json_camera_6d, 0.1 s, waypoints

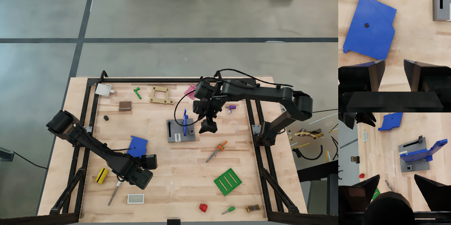R 144 57 926, -38 68 63, 5 -67 74, 80. L -129 222 942, 21 7 97, 97 -12 -21, 30. Camera 1027, 1 -42 -91
{"right": {"position": [0.144, 0.057, 0.926], "rotation": [-0.924, -0.312, -0.221, 0.047, -0.668, 0.743], "gripper": 0.080}, "left": {"position": [-0.129, 0.222, 0.942], "rotation": [-0.102, -0.991, 0.090, 0.971, -0.119, -0.206], "gripper": 0.030}}

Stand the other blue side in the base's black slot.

{"right": {"position": [0.144, 0.057, 0.926], "rotation": [-0.924, -0.312, -0.223, 0.049, -0.673, 0.738], "gripper": 0.080}, "left": {"position": [-0.155, 0.266, 0.966], "rotation": [0.229, -0.966, -0.120, 0.949, 0.249, -0.192], "gripper": 0.032}}
